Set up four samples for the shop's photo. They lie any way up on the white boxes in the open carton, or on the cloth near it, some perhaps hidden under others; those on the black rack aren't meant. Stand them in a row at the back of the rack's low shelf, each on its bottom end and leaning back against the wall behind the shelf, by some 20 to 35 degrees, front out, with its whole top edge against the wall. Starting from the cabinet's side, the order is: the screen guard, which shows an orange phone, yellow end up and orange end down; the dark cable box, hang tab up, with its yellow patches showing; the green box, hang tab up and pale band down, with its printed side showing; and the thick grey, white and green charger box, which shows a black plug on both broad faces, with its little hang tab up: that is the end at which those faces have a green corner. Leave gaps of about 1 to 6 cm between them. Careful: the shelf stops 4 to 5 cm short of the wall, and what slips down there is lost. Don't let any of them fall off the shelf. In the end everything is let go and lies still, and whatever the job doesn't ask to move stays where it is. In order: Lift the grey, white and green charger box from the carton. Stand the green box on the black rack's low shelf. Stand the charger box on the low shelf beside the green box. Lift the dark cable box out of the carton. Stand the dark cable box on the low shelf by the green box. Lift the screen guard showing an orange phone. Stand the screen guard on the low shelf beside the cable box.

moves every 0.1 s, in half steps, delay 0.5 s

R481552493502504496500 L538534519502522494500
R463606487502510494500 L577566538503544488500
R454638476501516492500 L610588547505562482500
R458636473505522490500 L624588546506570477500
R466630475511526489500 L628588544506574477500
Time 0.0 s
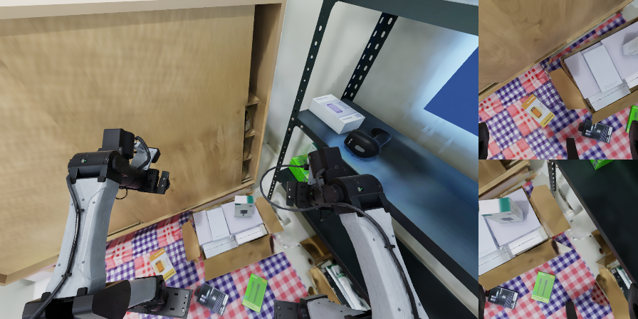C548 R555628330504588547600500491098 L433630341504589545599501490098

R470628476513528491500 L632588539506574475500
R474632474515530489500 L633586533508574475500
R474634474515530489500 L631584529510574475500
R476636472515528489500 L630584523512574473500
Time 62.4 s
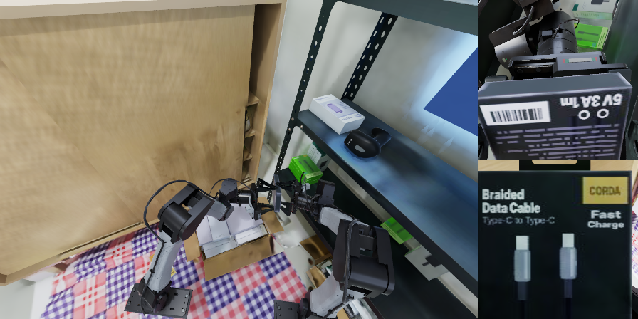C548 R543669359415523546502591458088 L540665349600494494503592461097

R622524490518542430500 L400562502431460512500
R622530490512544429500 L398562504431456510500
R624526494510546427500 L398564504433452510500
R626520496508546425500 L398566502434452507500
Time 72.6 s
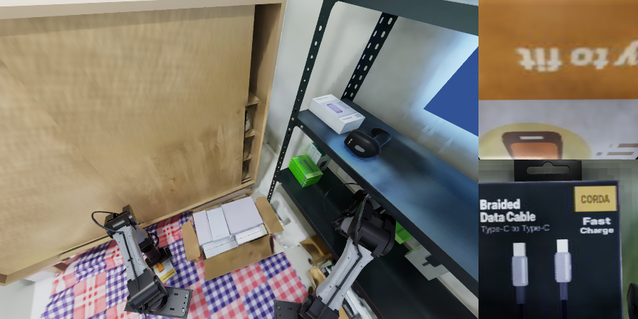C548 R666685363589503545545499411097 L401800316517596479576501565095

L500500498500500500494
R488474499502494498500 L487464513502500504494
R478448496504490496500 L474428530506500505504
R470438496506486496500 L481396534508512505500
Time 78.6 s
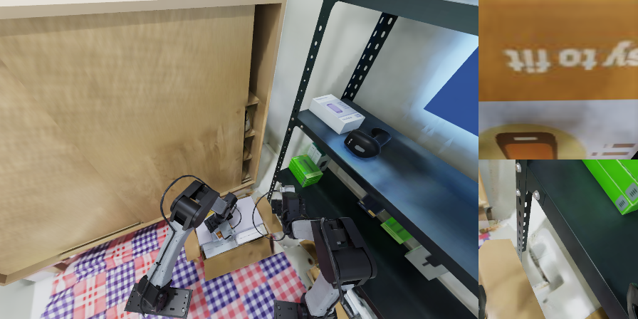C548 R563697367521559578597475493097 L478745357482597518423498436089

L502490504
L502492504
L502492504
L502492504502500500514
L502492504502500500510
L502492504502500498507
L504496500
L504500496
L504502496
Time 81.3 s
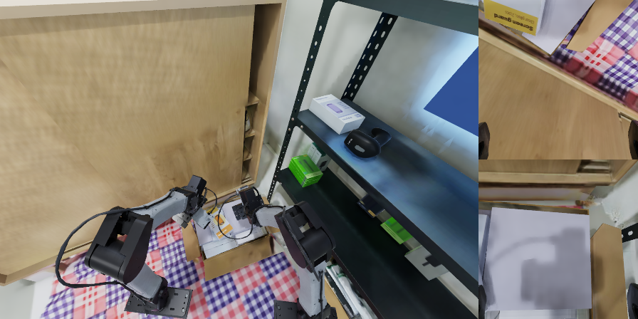C548 R511711366488580558590484541097 L450694348485594530449519416097

R459590467482490497500 L480418480517482468500
R480584472486496497500 L487430483516486471500
R496568476490500497500 L500454496510496479500
R507552483490502497500 L511474509507502483500
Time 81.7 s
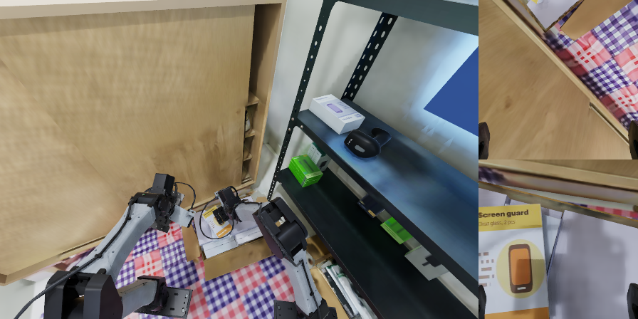C548 R484721363473586543579495560097 L435674337494593537475535410097

R511542487492504495500 L517488513503506488500
R511540487492502495500 L515492513501506490500
R513542485492502495500 L513494511501506492500
R515542485492502495500 L513498511502506494500
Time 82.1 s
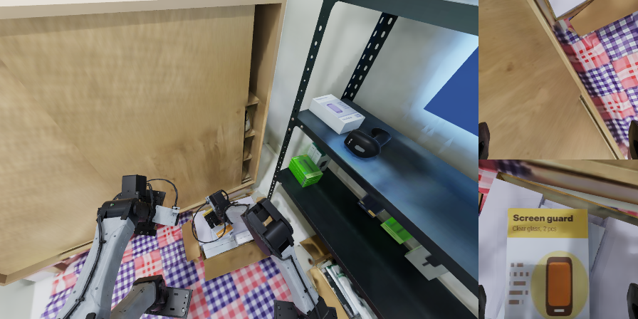C548 R477728360470588538576498565097 L429663332498589545492544411097

R515542485492502495500 L511498509502506494500
R515544485490502495500 L511500509500504494500
R515544485490502495500 L511500509500504494500
R515544485492502495500 L511500509499504492500
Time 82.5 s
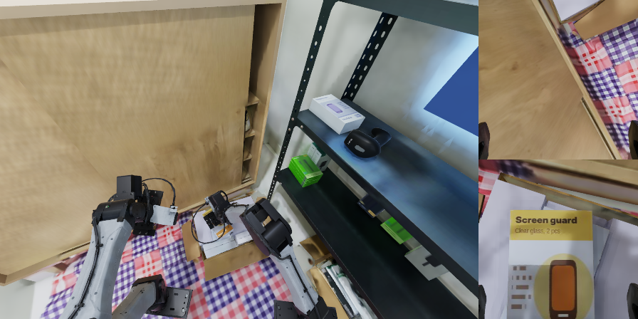C548 R477728361469587538576498565097 L430662332500589545492545411097

R515544485492502495500 L511500509499504492500
R515544485491502493500 L511500509500504494500
R517544485489502493500 L513500511500504494500
R517544485491502493500 L511500511500504494500
R517544485491502493500 L511500509500504494500
R517546483489502493500 L511500509500504494500
R517544483489502493500 L511500509500504494500
R517544483489502493500 L511500511500504494500
R517544483489502493500 L511500509500504494500
R500500500500500500500 L500500500500500500500
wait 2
L500504502
L502506502
R506512498498502498500 L502506502
R515534491492502495500 L500506502
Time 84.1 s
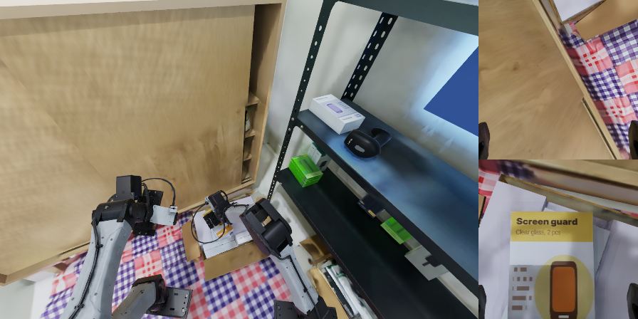C548 R477728361469587538576499565097 L430662332500589546492546412097

R519546486489504493500 L502506502
R519544488492504495500 L502506502
R519542488492504495500 L502506502
R517532491494502495500 L502506502
R515530491494502497500 L502506502
R515530491494502497500 L502506502
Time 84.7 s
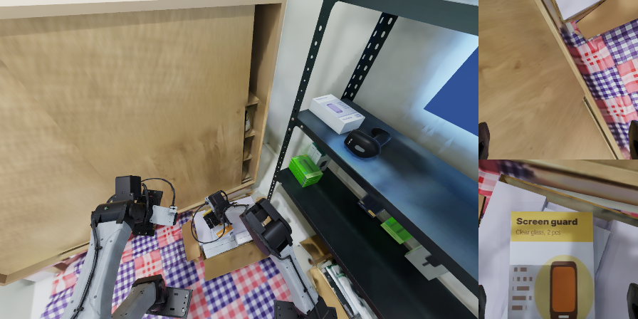C548 R477728361469587538576499565097 L430661332500588547492547412097

R517530491494502495500 L502506502
R517530491494502495500 L500504502
R515530491494502497500
R517530491494502497500
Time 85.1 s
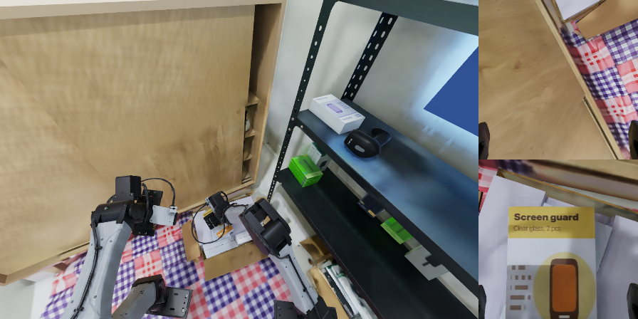C548 R477730360470588537577499564097 L430661332500588547492547412097

R517530491494502495500
R517530491494502495500
R515530491494502497500
R515530491494502497500
R517530491494502495500
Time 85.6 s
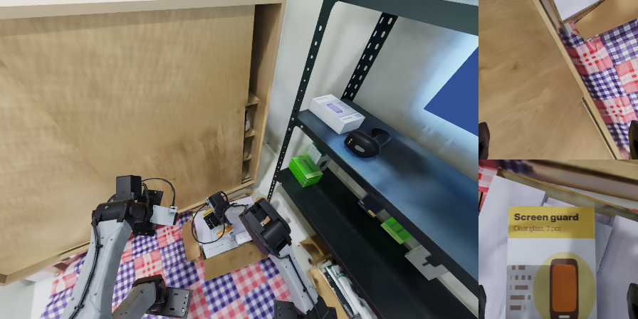C548 R477730360470588537577499564097 L430662332500589546492546411097

R507536487496502496500
R499540486
R499548484496500496500
R499550484494500495500
R503550488494502495500
R505550488494504495500
R509556487494504495500
R509558489496504496500
R511558491
R511558491496502494500
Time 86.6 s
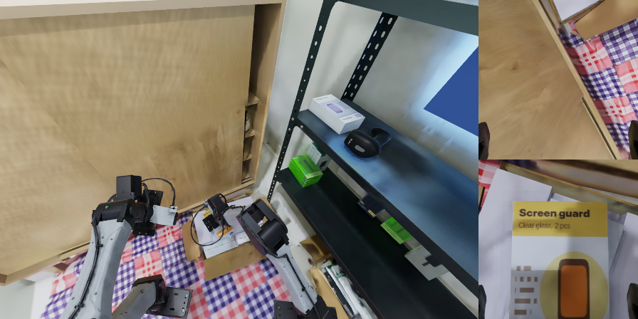C548 R475734359470588536576499565097 L430662332500589546492545411097

R513560489496502494500
R511560491498502494500
R517548489496502494500
R525538486492502495500
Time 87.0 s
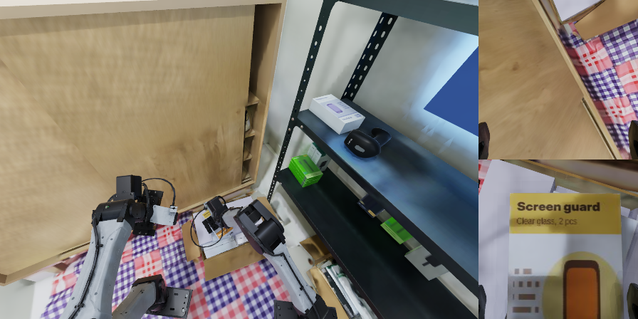C548 R475738358470588536576500565097 L430662332501589546492545411097

R527538484491502493500
R527540482491502493500
R527540482492502495500
R527540482492502495500
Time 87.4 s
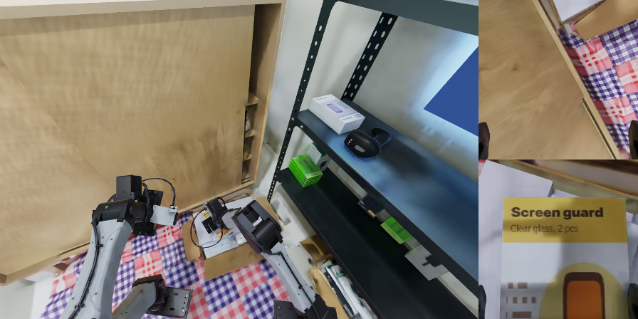C548 R474741360469587538577499564097 L430662332501589546492546411097

R527540482489502493500
R527540482489502493500
R527538484491502493500
R527540484491502493500
R527540484491502493500
R527540482491502493500
R527540482491502493500
R527540484491502493500
R527538484491502493500
R500500500500500500500
hold
hold
hold
hold
R500500500
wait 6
R508482495
R515464491496500498500
R519452488496502496500
R519442488496502498500
R517454493
R519474492
R525520486494502497500
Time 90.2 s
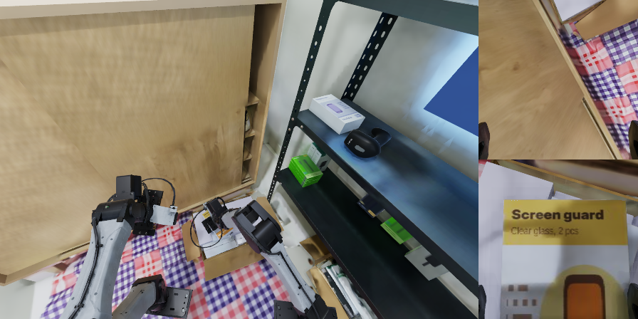C548 R474741359470588537577499564097 L430662332501589546492546411097

R530552479491502493500
R527548482491502493500
R527548482491502493500
R519526490496502496500
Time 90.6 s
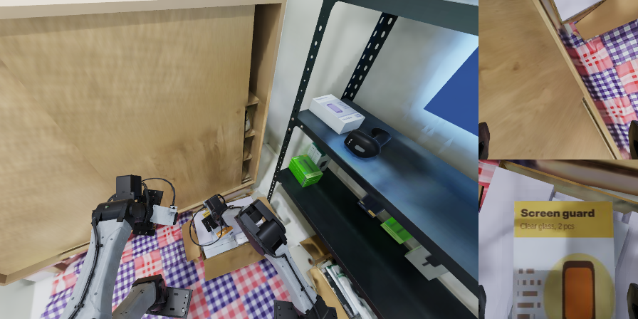C548 R475734359471588536577499564097 L430662332501589546492546411097

R512506501498502500500
R512506501
R510506501
R510506499
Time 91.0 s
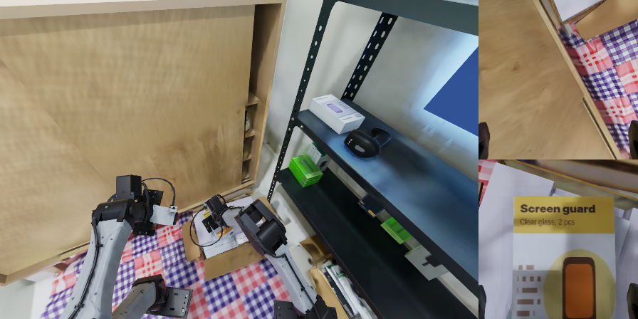C548 R475735358471589535577499564097 L430662332501589546492546411097

R510506499
R510506499
R510506501
R512506501
R512506501
R510506499
R510506499
R510506499
R510506499
R510506501
R520520496498504498500
R525534492496504496500
R525540490494504495500
R529548486492504495500
R519534490496504496500
R510514497498502498500
R510510497
R510512497
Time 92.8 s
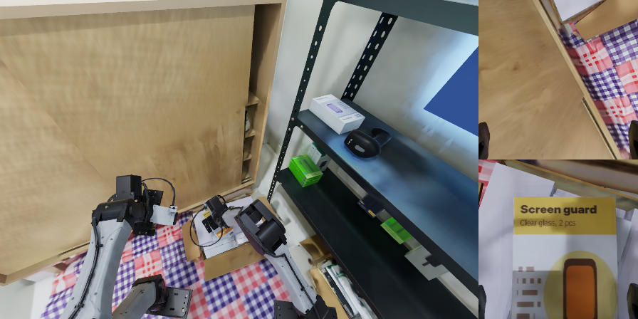C548 R475735358471589536577499564097 L430662332501589546492546411097

R510510497
R512512497
R512512497
R512512497
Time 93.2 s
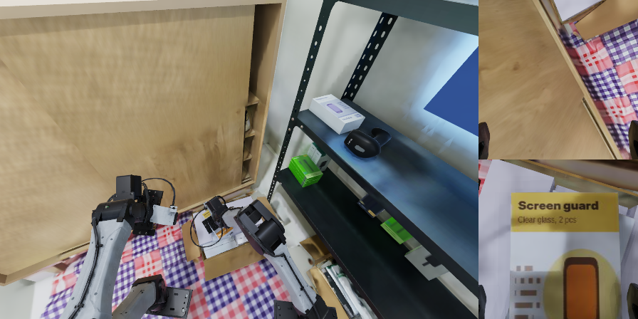C548 R475737358471589536577499564097 L430662332501589546492546411097

R510512497
R510512497
R510510497
R510512497
R510512497
R510512497
R510510497
R516508501502504494500
R521504506505506490500
R516504505503504492500
R510502501502504494500
R508502499
R506502502
R506502503
R506500503
R506502503
R506502503
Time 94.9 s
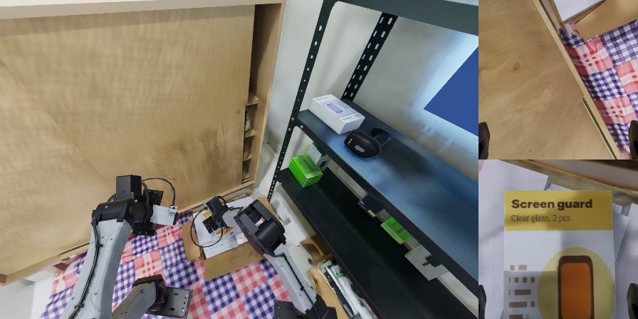C548 R476737358473589537577498563097 L430662332501589546492546411097

R506500503
R506500503
R506500505
R506500503
R506500503
R506500505
R506500505
R508512503
R510524501502502494500
R508532501502502494500
R506538505
R504540506
R503536508
R503534508
R502536506
R502522506502502500500
R500508504
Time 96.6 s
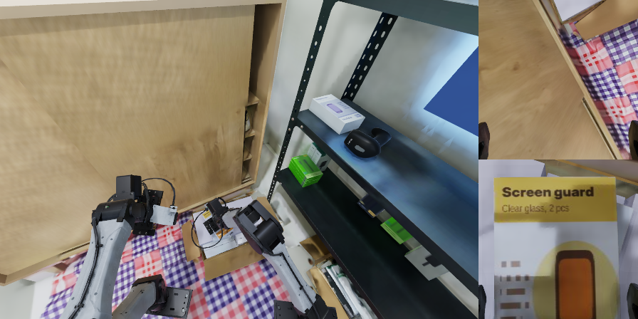C548 R477741358475590536578497563097 L430662332501589546492546411097

R498500504
hold
R500500504
R500500504
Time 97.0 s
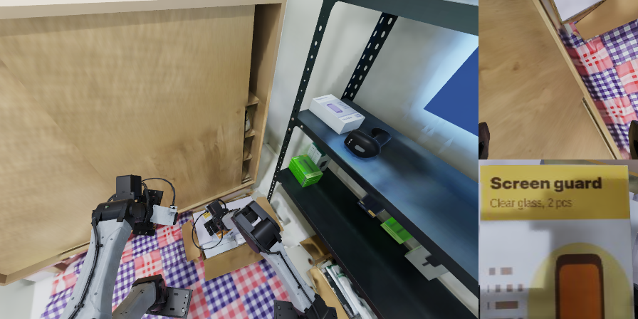C548 R477745358475590536578497563097 L430662332501589546492546411097

hold
R500500504
hold
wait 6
R498502500500498500494
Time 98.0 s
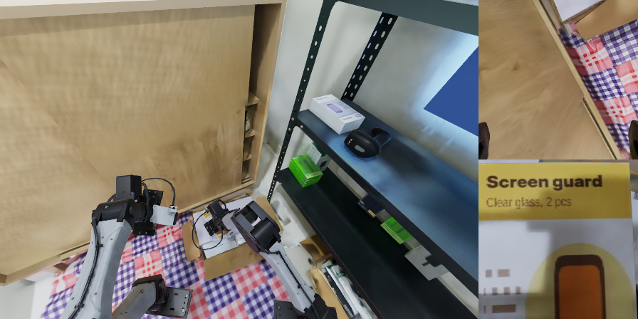C548 R477745358475590537578497562097 L430662332501589546492546411097

R498502500500498500494
R498502500500498500488
R500502500500498500488
R500502500500500500488
R500502500500500500494
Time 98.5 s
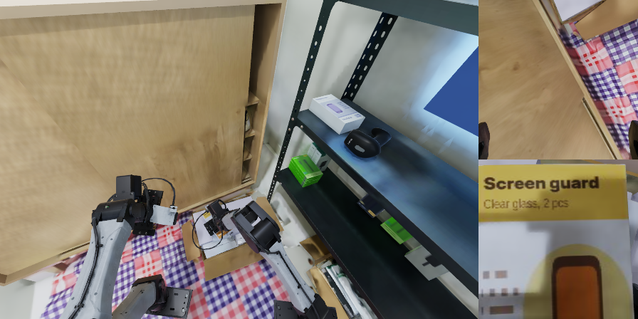C548 R477745359475589537578496562096 L430662332501589546492546411097

R500502500500500500494
R495456506502500504494
R491410513507500507504
R511378515510504505500
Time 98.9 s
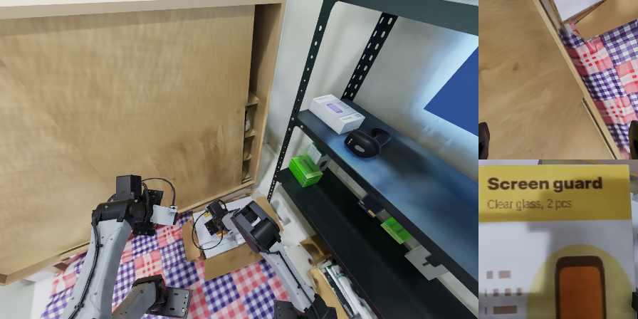C548 R477745358475589537578496562089 L430662332501589546492546411097

R530350520517510507500
R553336536527520508500
R582338547533528507500
R619358551536538503500
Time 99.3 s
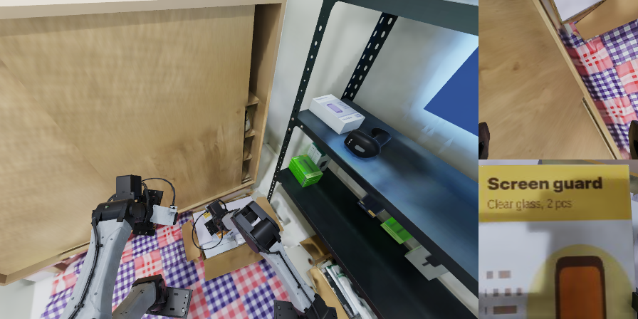C548 R477745358476590536578496562089 L430662332501589546492546411097

R644374544538544499500
R656382537538546497500
R657382533540546497500
R657378533542546497500
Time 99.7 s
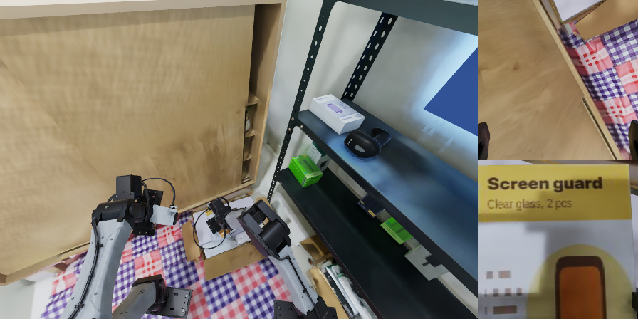C548 R483731357477588541580494559089 L430662332501589546492546411097

R657376529542546495500
R659378525542548495500
R660382521544548494500
R668384516544548492500
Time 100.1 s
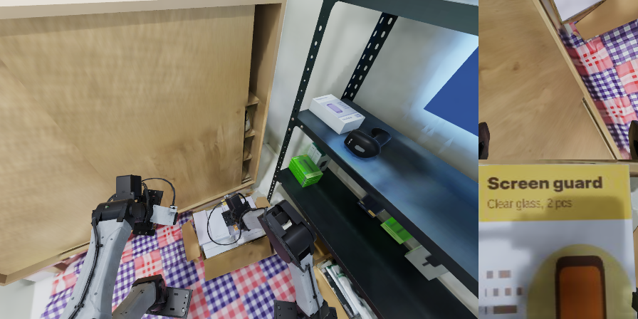C548 R508716362490580560591484537089 L430662332501589546492546411097

R676386512541550491500
R675388508541550489500
R669388506541548489500
R665392501541546487500
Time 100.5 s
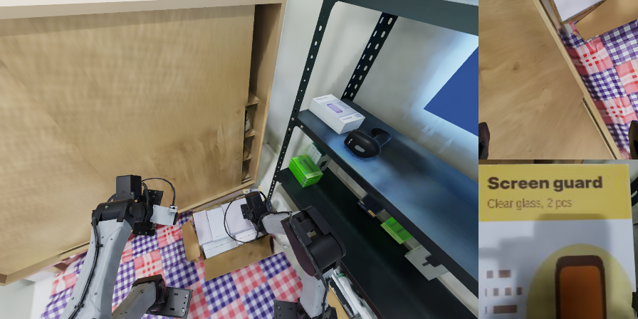C548 R532702366507567574597478511089 L430662332501589546492546411097

R664396499541546487500
R665402507541546485500
R666408517539546485500
R666422519537546485500
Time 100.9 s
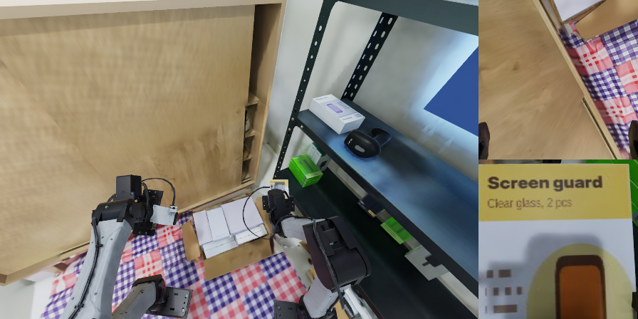C548 R555691369526553580596477484089 L430662332501589546492546411097

R664438523533546485500
R663442529535546485500
R663442535539546485500
R662450539539546483500
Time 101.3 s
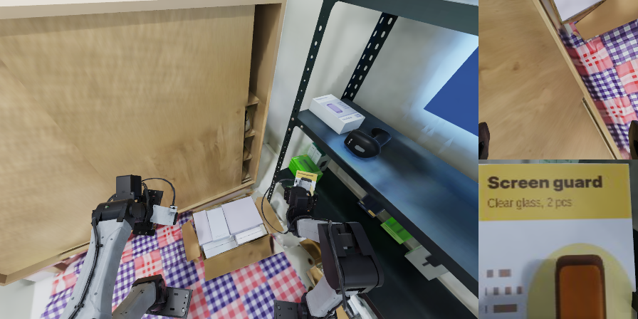C548 R585676372551530580586481452089 L430662332501589546492546411097

R662460537539546483500
R649468536535540485500
R639472533531536485500
R613474529523526488500
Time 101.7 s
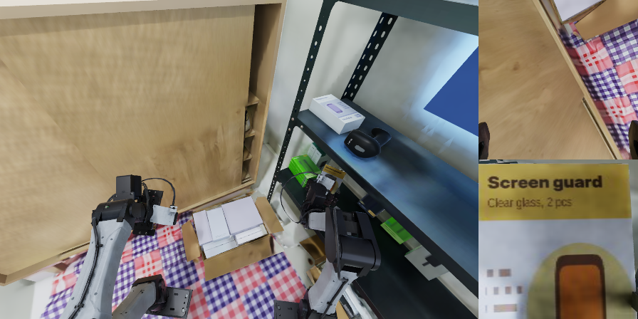C548 R609672376569516570572486432089 L430662332501589546492546411097

R592474527517520491500
R564476521512510495500
R545476516508504497500
R529480510506502498500
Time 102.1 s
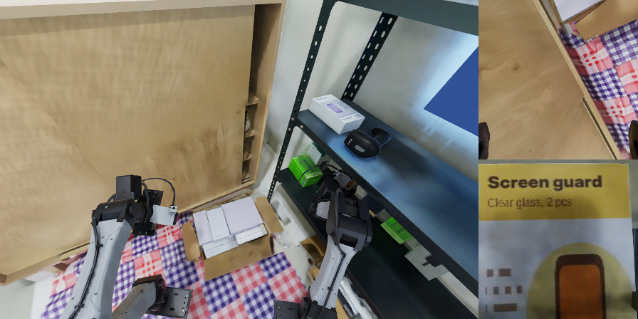C548 R635672384584499554554496416089 L430662332501589546492546411097

R521480508506500500500
R515484507506500500500
R513484507508500499500
R513476507510500499500
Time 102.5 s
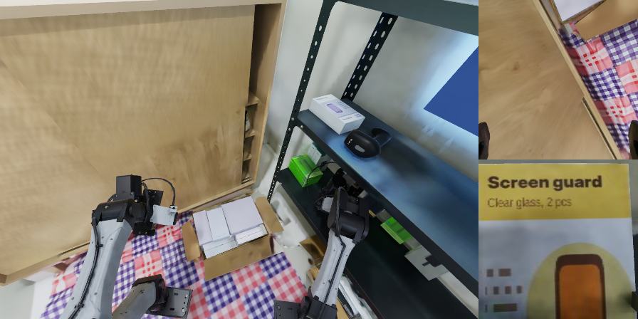C548 R649676388590495544544499410089 L430662332501589546492546411097

R512468505510498497500
R504476506506498500500
R498490504502496500500
R498490504
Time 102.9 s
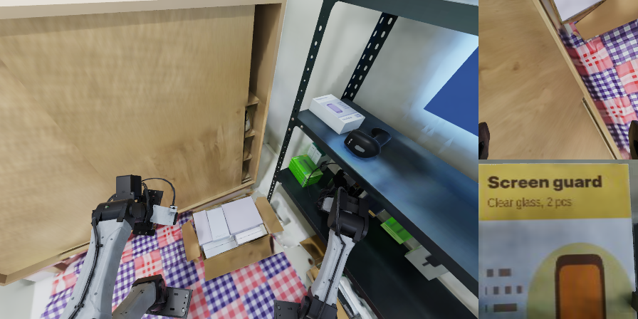C548 R650680388590497544544498410089 L430662332501589546492546411097

R498486504
R500482502
R502482502
R502482502
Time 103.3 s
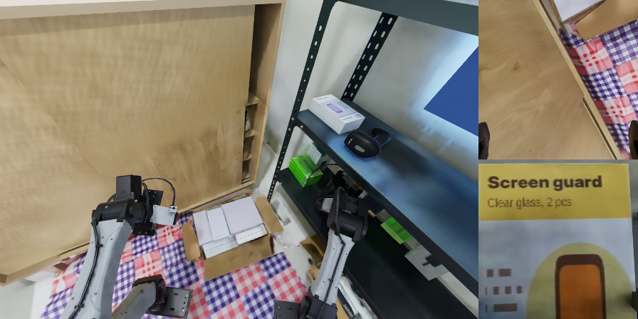C548 R650681388590499544544498410089 L430662332501589546492546411097

R502482502
R502482502
R502482502
R500482502
R498482504
R500482502
R500482500
R500482500
R500482500502500500514
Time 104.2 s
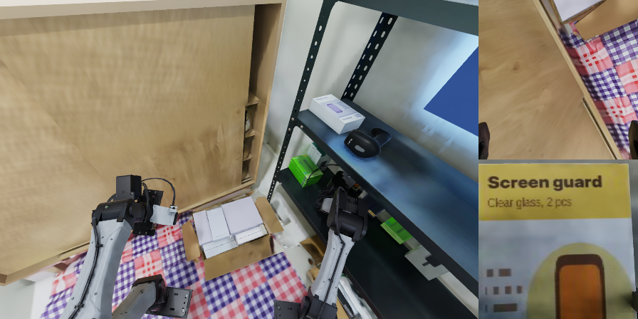C548 R650682388590499544544497410089 L430662332501589546492546411097

R500482500502500500509
R500482500504500500506
R500482500
R502482500
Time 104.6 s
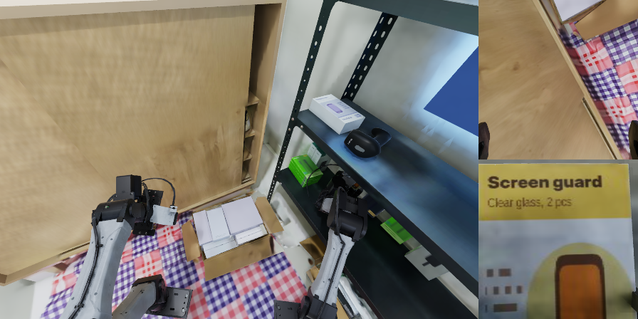C548 R650682389589499545545498411089 L430662332501589546492546411097

R502484500
R502484500
R500484500
R500484500
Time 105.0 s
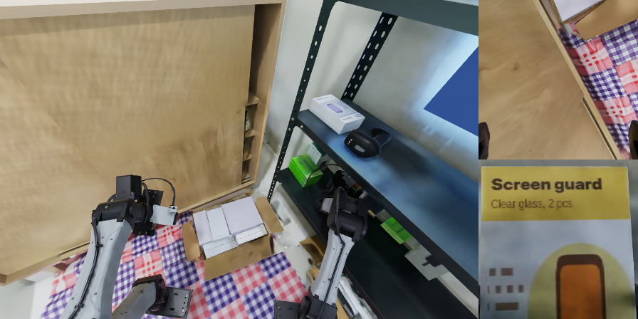C548 R650682389589499545545498411097 L430662332501589546492546411097

R500484500
R502484500
R502484500
R500484500
R500484500
R500484500
R502484500
R500484500
R500484500
R500484500
R492476495500494498500
R483470491502490498500
R475464488500484498500
R471470488498482500500
R454482480496478502500
R437492471496474502500
R427498446495480506500
R418502428491486509500
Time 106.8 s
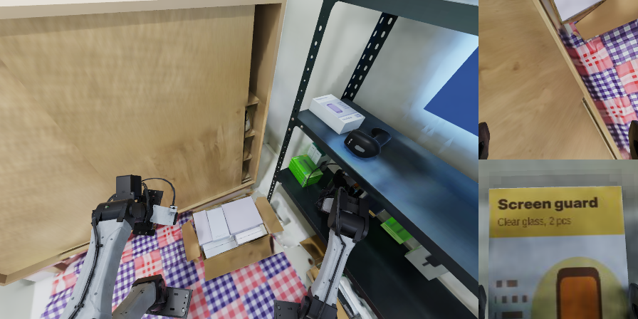C548 R648677388588497548548500412097 L430662332501589546492546411097

R416500405489498513500
R421498388489506515500
R433500369489516515500
R444504354489524513500
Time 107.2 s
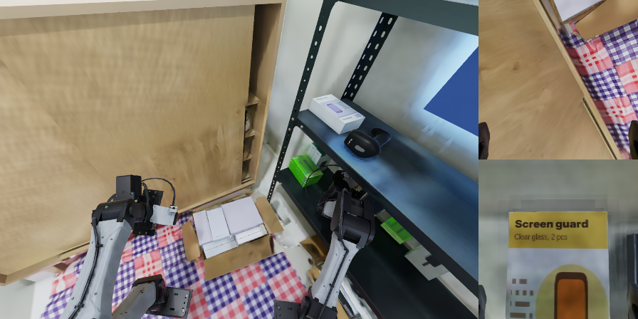C548 R642674382583499556556499417097 L430662332501589546492546411097

R450508354491526511500
R454508359491526509500
R462512375491524509500
R467512386493522507500
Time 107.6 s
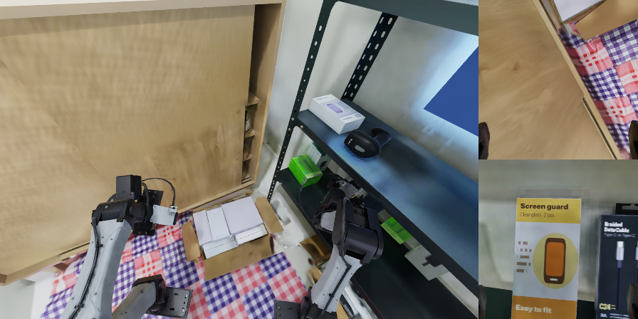C548 R630671368581506558558499419097 L430662332501589546492546411097

R480514425494516504500
R490518457494512502500
R496524478492508501500
R497526482490504501500
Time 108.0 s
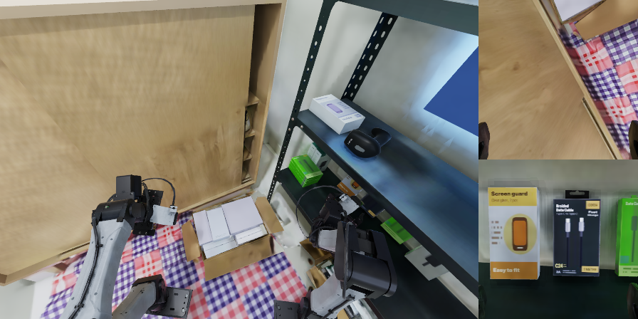C548 R621669346586512549550499413097 L430662332501589546492546411097

R497522488492504501500
R498516494494502500500
R498516494
R498516494494502500500
